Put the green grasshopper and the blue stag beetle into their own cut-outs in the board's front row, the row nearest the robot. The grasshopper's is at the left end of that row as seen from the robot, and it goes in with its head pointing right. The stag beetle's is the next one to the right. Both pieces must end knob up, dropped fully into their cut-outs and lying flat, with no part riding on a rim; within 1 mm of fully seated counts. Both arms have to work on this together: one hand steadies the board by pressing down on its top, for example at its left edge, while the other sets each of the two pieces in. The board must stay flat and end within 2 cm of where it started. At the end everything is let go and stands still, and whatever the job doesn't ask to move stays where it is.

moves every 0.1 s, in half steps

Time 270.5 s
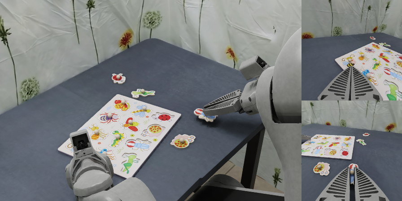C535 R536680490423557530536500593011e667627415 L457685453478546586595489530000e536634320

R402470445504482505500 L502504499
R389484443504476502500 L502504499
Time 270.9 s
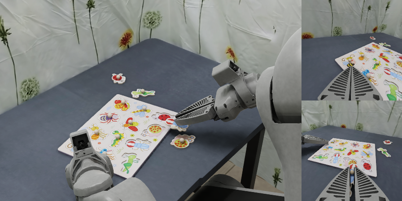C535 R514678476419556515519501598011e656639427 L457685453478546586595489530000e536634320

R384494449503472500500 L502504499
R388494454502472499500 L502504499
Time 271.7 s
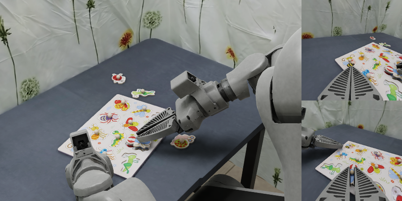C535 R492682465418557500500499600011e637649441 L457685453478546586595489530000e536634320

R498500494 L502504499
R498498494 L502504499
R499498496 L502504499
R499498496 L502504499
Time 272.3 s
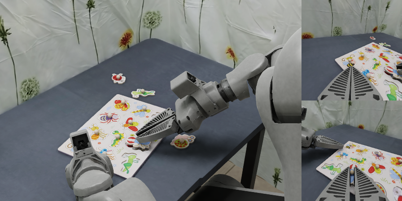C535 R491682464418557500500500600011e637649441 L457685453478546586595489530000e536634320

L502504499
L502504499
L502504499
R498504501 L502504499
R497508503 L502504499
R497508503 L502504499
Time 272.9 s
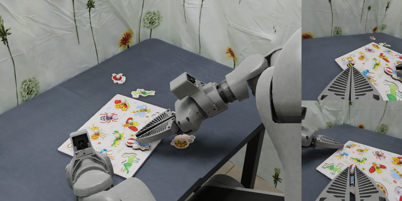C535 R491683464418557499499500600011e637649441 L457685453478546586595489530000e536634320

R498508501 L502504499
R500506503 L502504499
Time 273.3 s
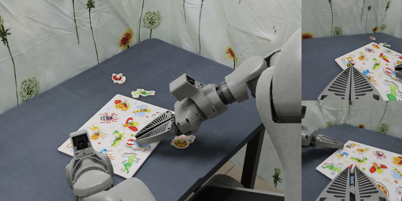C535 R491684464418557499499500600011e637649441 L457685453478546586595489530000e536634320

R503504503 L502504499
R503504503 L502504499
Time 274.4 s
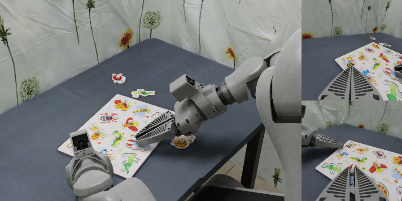C535 R491684464417556499499500600011e637649441 L457685453478546586595489530000e536634320

R501504502 L502504499
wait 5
R501498502
R501494502
R503494500
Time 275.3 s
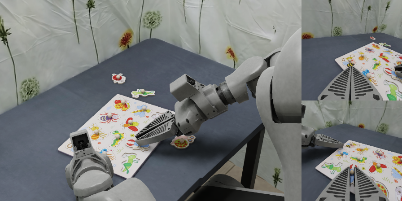C535 R491684464418557499500500600011e637649441 L457685453478546586595489530000e536634320

R501496502
L502504499
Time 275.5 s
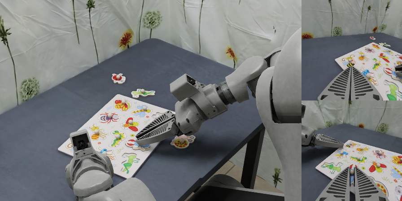C535 R491684464418557499500500600011e637649441 L457685453478546586595489530000e536634320

R498498501
R498500501
R498502501
R500500503
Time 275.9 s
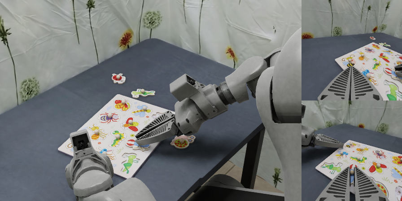C535 R491684464418557499500500600011e637649441 L457685453478546586595489530000e536634320

hold
R500500503
R498500501
hold
R500502500
hold
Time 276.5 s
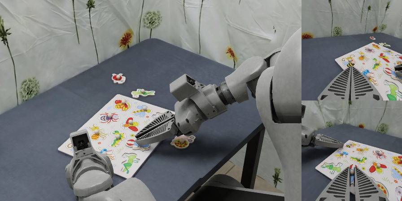C535 R491684464418557499500500600011e637649441 L457685453478546586595489530000e536634320

R503502500
R501500502
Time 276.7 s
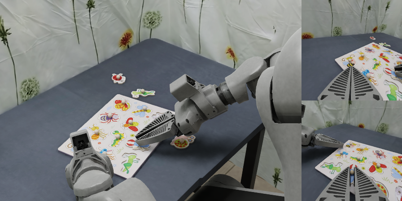C535 R491684464418557500500500600011e637649441 L457685453478546586595489530000e536634320

R500502500
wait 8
R500502500
R500504500
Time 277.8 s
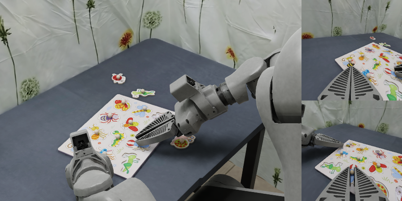C535 R491685464418557499499500600010e638649441 L457685453478546586595489530000e536634320

R500502500500500500522
R500502500500500500522
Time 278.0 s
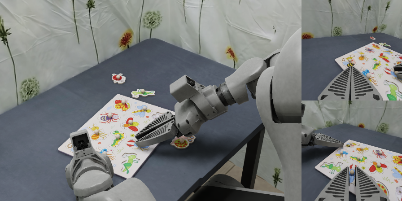C535 R491685464417556499499500600017e638649441 L457685453478546586595489530000e536634320

R494482502500496497515
R487462506499490496500
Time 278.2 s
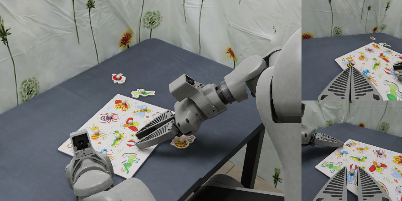C535 R491684464419558497497501600030e635650444 L457685453478546586595489530000e536634320

R459456517499474490500
R438464533500460484500
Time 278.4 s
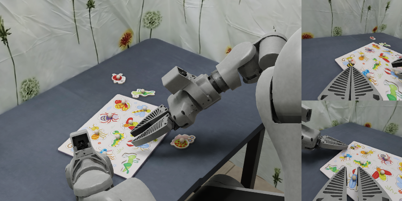C535 R487681463422562486485504599031e625650455 L457685453478546586595489530000e536634320

R431470560506452479500
R434474573509450477500
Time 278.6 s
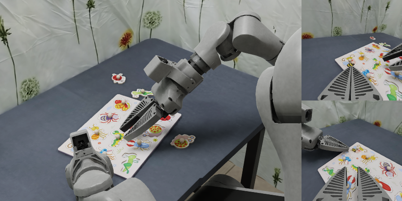C535 R481680466432568472467506594031e611646475 L457685453478546586595489530000e536634320

R446480584513448475500
R452478594517448477500
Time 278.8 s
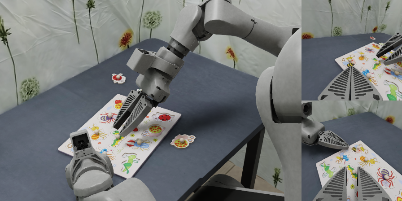C535 R478681471446575462449508586031e599635493 L457685453478546586595489530000e536634320

R466476607524448479500
R477472610525448481500
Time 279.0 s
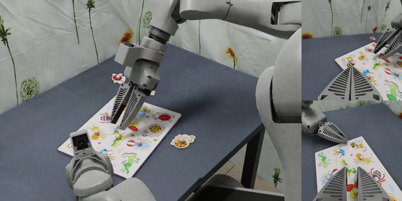C535 R477681479462582457434508575031e589622503 L457685453478546586595489530000e536634320

R490472620531448484500
R503472616532448488500e423378533
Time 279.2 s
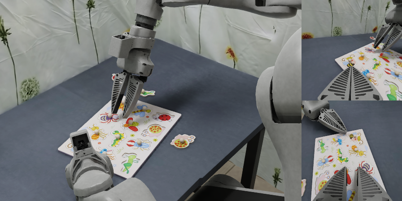C535 R479681490476588460421506561031e581611508 L457685453478546586595489530000e536634320

R520478615532446491500e448374537
R527472625533446492500
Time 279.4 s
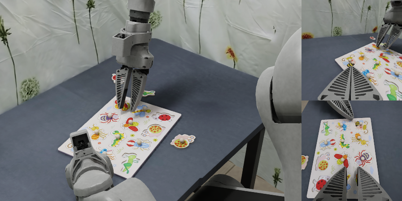C535 R484683501489593466411506545031e576600511 L457685453478546586595489530000e536634320

R529466634533446498500
R532470626531446502500
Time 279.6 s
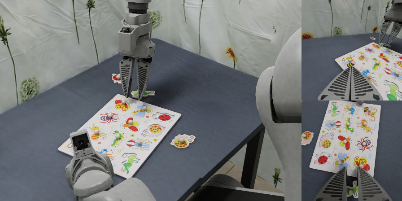C535 R487682511495596472405504532031e573592513 L457685453478546586595489530000e536634320

R531478603525456502500
R528490581520464501500
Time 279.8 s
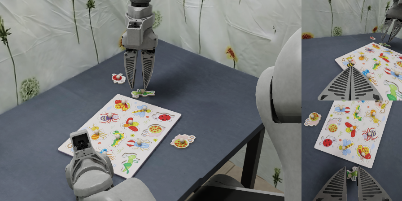C535 R491680523498598482401501513031e573588514 L457685453478546586595489530000e536634320

R518502554511478501500
R512510529506488500500
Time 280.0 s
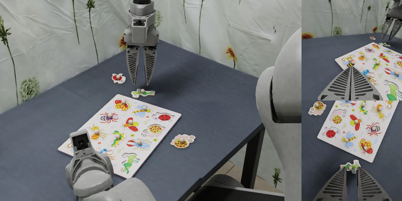C535 R492680528498599484400499506031e573587514 L457685453478546586595489530000e536634320

R507510515504494499500e498488501
R505506506e500486503
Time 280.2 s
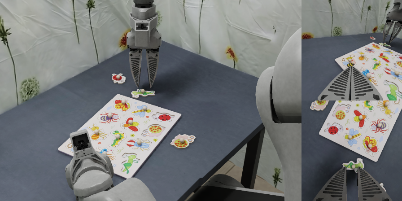C535 R494682529500599486400501505031e573587514 L457685453478546586595489530000e536634320

R491488502
R493492501
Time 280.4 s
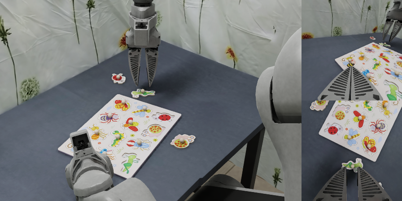C535 R494681529500599486400501504031e573586514 L457685453478546586595489530000e536634320

R496496501
R496496501
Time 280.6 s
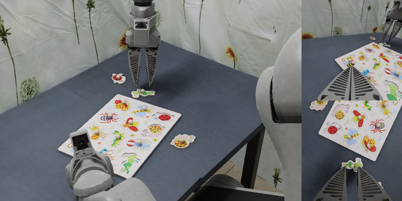C535 R494681529500599486400500504031e573586514 L457685453478546586595489530000e536634320

R497496500
hold
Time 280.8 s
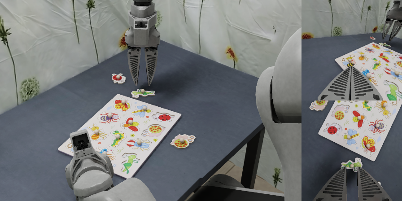C535 R493681529500599486400500504031e573586514 L457685453478546586595489530000e536634320

hold
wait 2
R500510494
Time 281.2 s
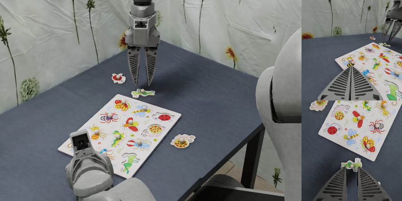C535 R493681528499599486400500504031e573586514 L457685453478546586595489530000e536634320

R501520489
R505526490
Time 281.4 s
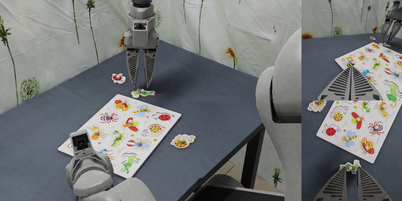C535 R492682527499599486400499504031e573586514 L457685453478546586595489530000e536634320

R508530493
R509526498e500496500
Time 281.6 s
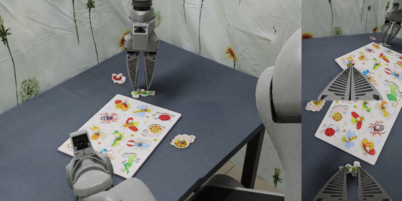C535 R493685526499599485400500504031e573587514 L457685453478546586595489530000e536634320

R510520502e497492500
R495502504501500502495
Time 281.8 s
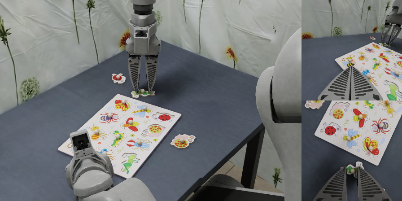C535 R493686526499599486400500505030e573586514 L457685453478546586595489530000e536634320

R497502503500500500495
R501502502502500499493
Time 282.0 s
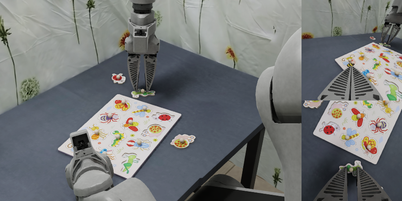C535 R493686527499599486400499505025e573586514 L457685453478546586595489530000e536634320

R505504496e498494501
R506504500
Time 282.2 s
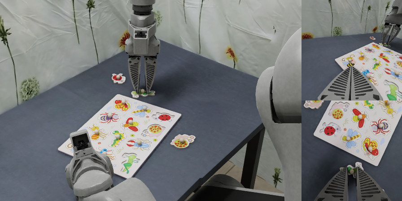C535 R493687526499599486400500504023e573586514 L457685453478546586595489530000e536634320

R501500504
hold
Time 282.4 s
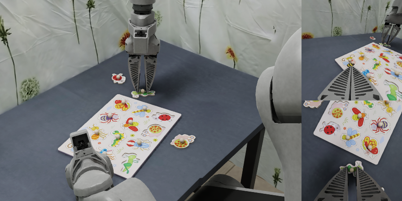C535 R493687527499599486400500505023e573585514 L457685453478546586595489530000e536634320

hold
R502502499500500500485
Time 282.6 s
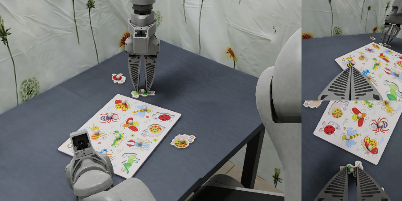C535 R493687527499599486400500505017e573585514 L457685453478546586595489530000e536634320

R502502499499500498485
hold
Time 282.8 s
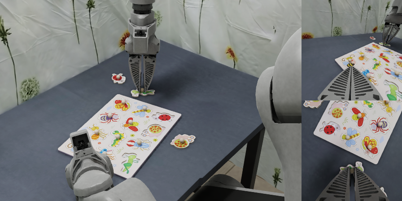C535 R493686527499599486400500505011e573586514 L457685453478546586595489530000e536634320

R502502496e501496502
R502502496e504494505
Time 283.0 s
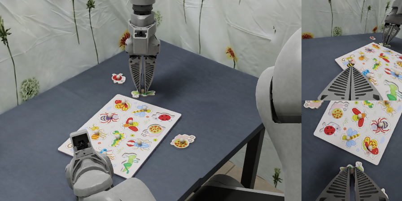C535 R493687527500599486400500505011e572585514 L457685453478546586595489530000e536634320

hold
hold
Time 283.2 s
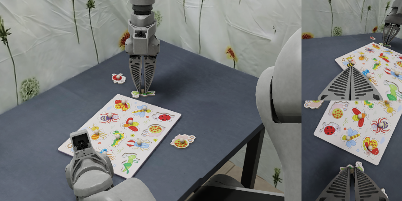C535 R493687526500599486400501505011e572585514 L457685453478546586595489530000e536634320

hold
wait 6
R500484500
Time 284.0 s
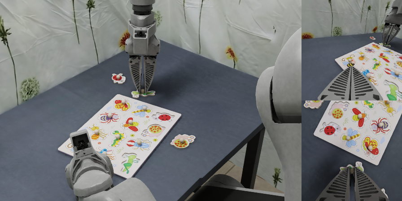C535 R493687526500599486400501505011e573585514 L457685453478546586595489530000e536634320

R500470497498502501500
R499460474496522501500
